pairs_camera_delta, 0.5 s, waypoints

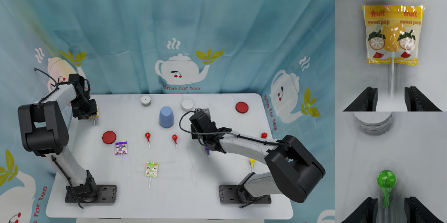R 145 64 903, -6 -19 98, 99 -11 4, 24. L -372 21 947, -2 43 90, 95 -28 16, 24. Camera 874, -1 -50 -87

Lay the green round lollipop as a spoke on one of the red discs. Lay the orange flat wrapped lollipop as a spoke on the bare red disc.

R: position x=-4 y=+19 z=+25 rotation rx=+0.0 ry=-0.3 rz=-0.4 grip=-1 | L: position x=+1 y=+14 z=+29 rotation rx=+0.5 ry=+0.7 rz=+0.2 grip=-1
